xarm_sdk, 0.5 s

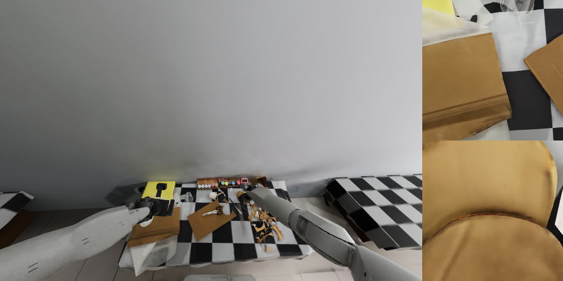R 591 -224 19, 14 5 -99, 40 -92 1, 89. L 410 305 363, 42 -2 -91, -7 -100 -1, 89. Base. Camera 156 60 1021, 77 0 -64, 0 -100 0
right.set_servo_cartesian([590.6, -224.0, 18.7, 179.5, -8.7, 23.7])
right.set_gripper_position(837)
left.set_servo_cartesian([409.8, 304.6, 363.1, -179.2, -25.1, -4.6])
left.set_gripper_position(843)
base.move(0.0, 0.0, 0.0)

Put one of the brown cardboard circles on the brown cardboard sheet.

right.set_servo_cartesian([593.6, -220.1, 12.4, 179.8, -8.7, 23.9])
right.set_gripper_position(850)
left.set_servo_cartesian([409.9, 304.6, 363.0, -179.2, -25.1, -4.6])
left.set_gripper_position(850)
base.move(0.0, 0.0, -0.1)
